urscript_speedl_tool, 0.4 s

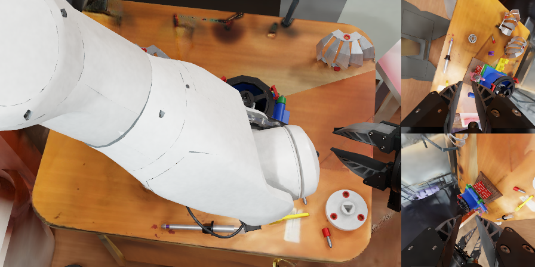R 197 732 295, -76 42 49, 3 79 -62, 30. L 50 761 258, -5 95 32, -20 -32 93, 20. Camera 924, 0 92 39, 100 0 0

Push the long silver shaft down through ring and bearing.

speedl(in_tool([0.002, -0.003, 0.001, 0.01, 0.01, 0.00]), a=5) # right
rq_move(160) # right
speedl(in_tool([0.012, -0.053, 0.031, -0.10, 0.07, 0.10]), a=5) # left
rq_move(195) # left
